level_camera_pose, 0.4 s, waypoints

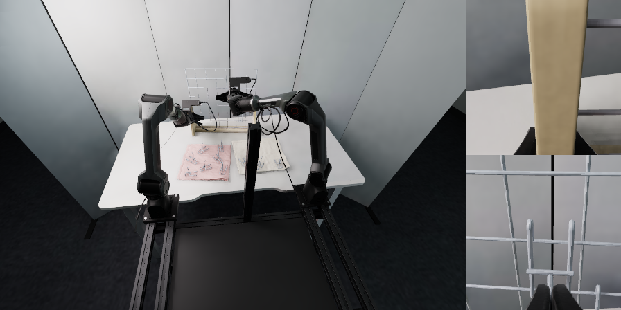R -1 501 946, -8 27 96, 100 1 8, 2. L -229 670 994, 2 49 87, 100 -1 -2, 11. Camera 780, 0 70 72, 100 0 0
R500625486492527596600501508002 L443667499502549587600499498011

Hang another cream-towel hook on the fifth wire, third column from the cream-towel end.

R499627490493527596600500507000 L443668498502549587600499498000
